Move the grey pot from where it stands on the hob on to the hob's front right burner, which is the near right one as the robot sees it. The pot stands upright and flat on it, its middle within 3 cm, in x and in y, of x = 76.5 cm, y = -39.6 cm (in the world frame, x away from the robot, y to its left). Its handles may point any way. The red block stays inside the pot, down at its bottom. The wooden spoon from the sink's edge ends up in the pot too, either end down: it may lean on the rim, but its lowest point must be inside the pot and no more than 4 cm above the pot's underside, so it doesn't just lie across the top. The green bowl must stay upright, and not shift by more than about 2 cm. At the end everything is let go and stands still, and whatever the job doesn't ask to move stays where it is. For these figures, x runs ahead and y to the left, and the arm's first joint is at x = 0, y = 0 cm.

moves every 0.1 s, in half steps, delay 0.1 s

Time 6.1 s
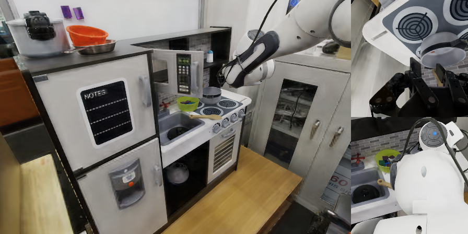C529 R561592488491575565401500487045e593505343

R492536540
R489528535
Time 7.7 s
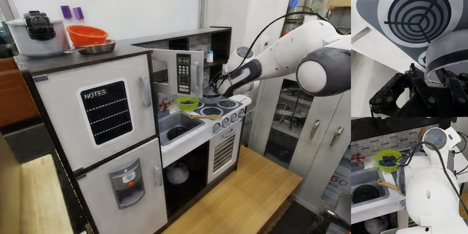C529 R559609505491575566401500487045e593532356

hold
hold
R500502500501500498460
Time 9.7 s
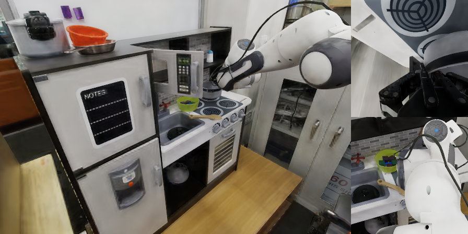C529 R559602505492575566401500487008e593527355

R499506502
R499496502
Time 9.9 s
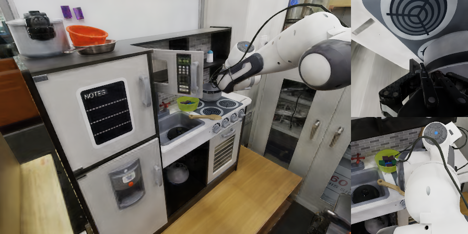C529 R559603505492575566401500487008e593528355

hold
hold
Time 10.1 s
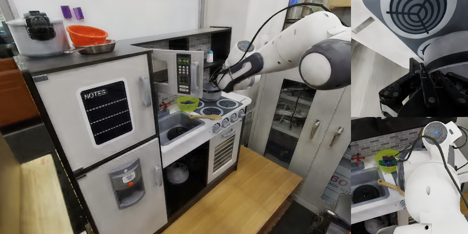C529 R559603505492574566401500487008e593528355

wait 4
R517500496500490500492
R532500490500478500492
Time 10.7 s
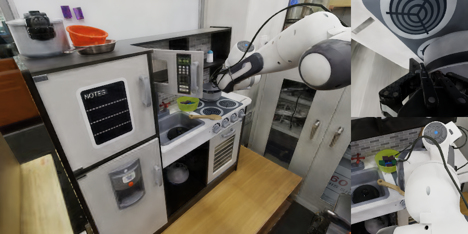C529 R559603505491575566401500486008e594527355

R548498486499470502492
R548496483499468502492
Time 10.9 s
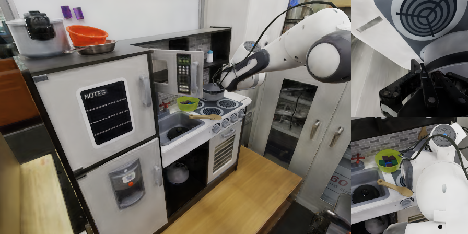C529 R563603504486575565403501477008e599525356

R537500481500468503492
R534502481500470503492
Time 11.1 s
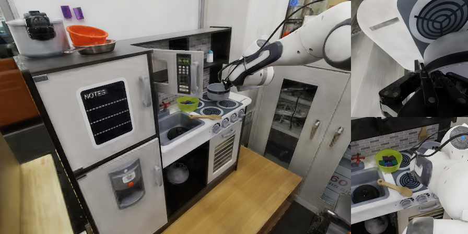C529 R568603503478575563406501466008e608522357

R519500487502480501492
R512500489499480502492
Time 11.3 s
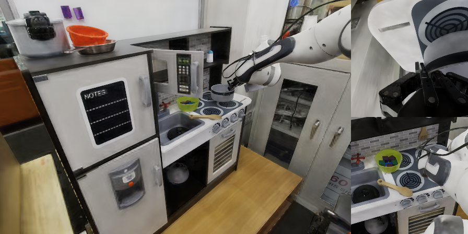C529 R572603502472574561409500458008e615521357

R506506487500474500492
R514504493499482502492
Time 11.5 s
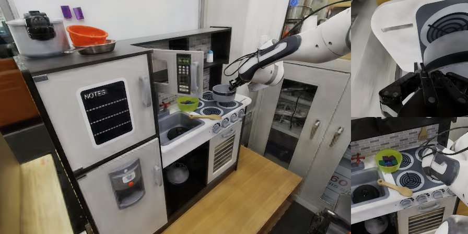C529 R573603500468575558413500451008e619521357

R515510497
R488514495
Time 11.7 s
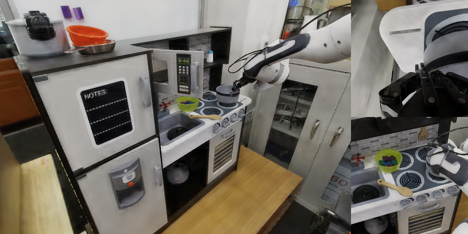C529 R576604500465575556415500447008e623522358

R490516497
R508514499
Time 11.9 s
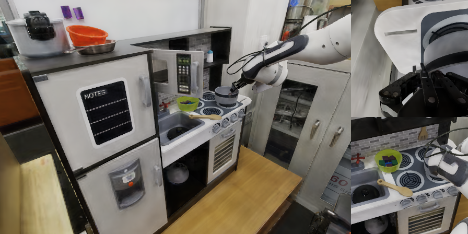C529 R575606500464575556415500447008e623523358

R507510498
R500510497
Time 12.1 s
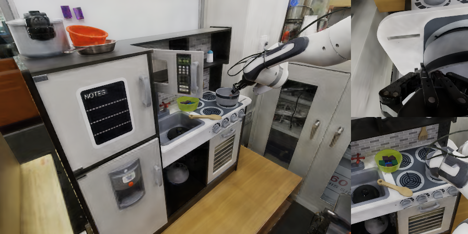C529 R576608500465575556415500447008e623523358

R498512496
R500508497
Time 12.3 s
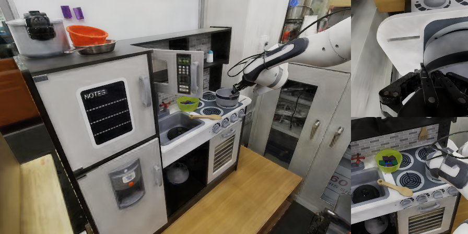C529 R576609500465575556415500447008e623524358

hold
R497500497
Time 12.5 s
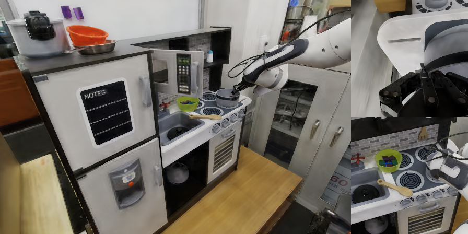C529 R576609500465575556415500447008e624524358

R497500497
hold
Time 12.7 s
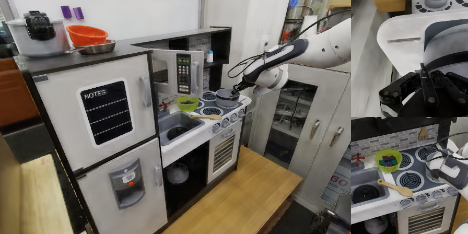C529 R576609500464575556415500447008e624524358

hold
hold
R500500500500500500540
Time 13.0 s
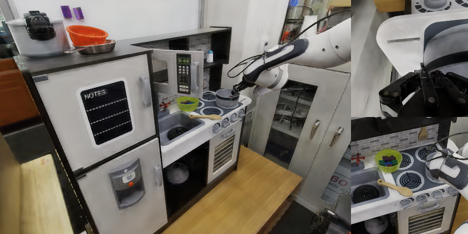C529 R576609500464575556415500447008e624524358

R500500500500500500540
R500500500500500500540
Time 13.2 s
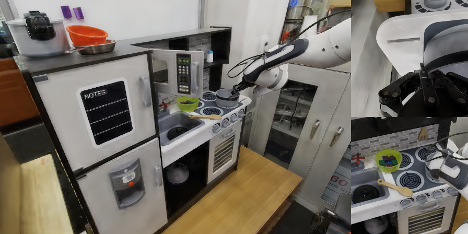C529 R576609499464575556415500447014e624524358

R500500500500500500531
R500500500500500500521
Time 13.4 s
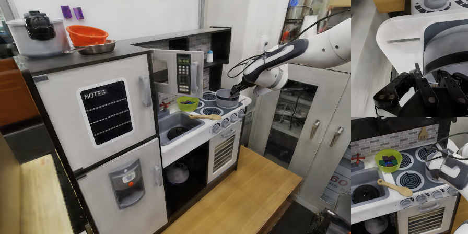C529 R576609499464575556415500447033e624524358

R500500500500500500512
hold
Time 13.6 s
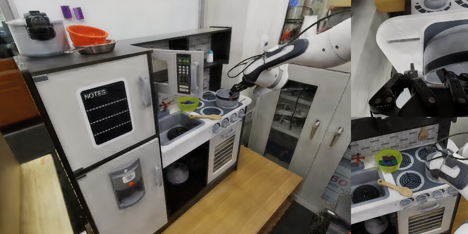C529 R576609499464575556415500447049e624524358

hold
hold
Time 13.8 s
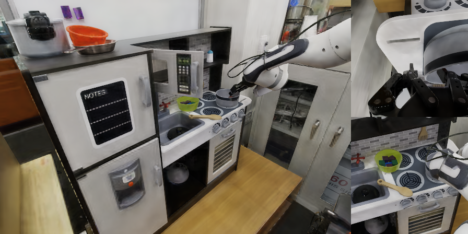C529 R576609499464575556415500447050e624524358

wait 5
R511476481
R522454464
R514440439498498499500
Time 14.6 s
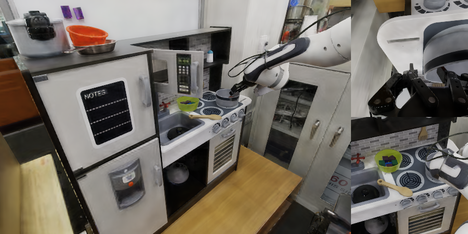C529 R577607498464575556415500447050e625521357

R497448429498494499500
R472474440496482492500
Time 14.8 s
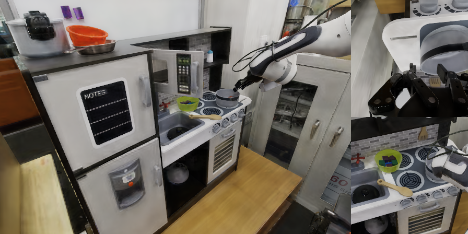C529 R579600491464575555416500445050e628512353

R469492459493472486500
R462504468489472485500
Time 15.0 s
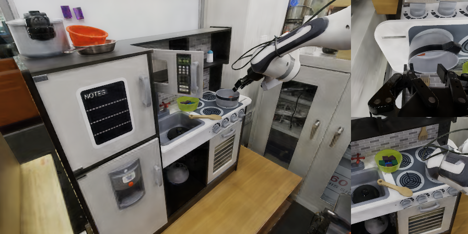C529 R576598486463576553419502441050e628507350

R451502465490472487500
R461502472495482491500
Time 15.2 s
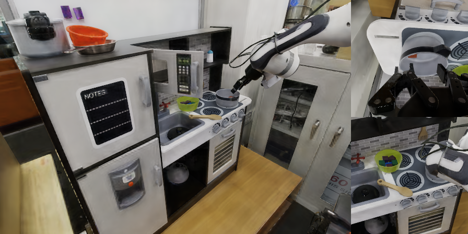C529 R571598481462581543429504430050e627506349

R464500475495484491500
R461506465493476486500
